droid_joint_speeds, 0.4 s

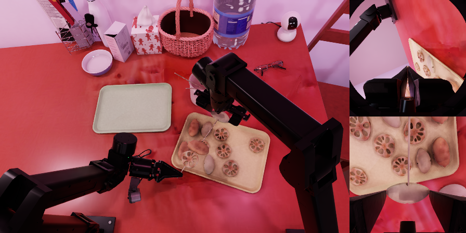R joints 34 127 118 -79 7 68, 368 -67 126, 10 -8 -99, 54 84 -1, 68. L joints -25 85 21 22 63 146, 184 57 96, -5 -95 -31, 31 28 -91, 1. Camera 2 -4 778, 48 11 -87, 7 -99 -9

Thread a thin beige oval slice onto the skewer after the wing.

[0.38, -0.21, -0.41, 0.15, 0.01, 0.37, 0.27, 0.00, 0.00, 0.00, 0.00, 0.00, 0.00, 1.00]
